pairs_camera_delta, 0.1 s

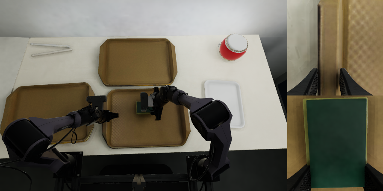R 44 61 964, -27 32 91, -4 -95 32, 56. L -193 103 925, 6 11 99, 100 -6 -5, 27. Camera 942, 2 -36 -93

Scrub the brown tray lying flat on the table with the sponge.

R: position x=+5 y=+53 z=-14 rotation rx=-2.5 ry=+0.4 rz=-0.3 grip=-42 | L: grip=-27
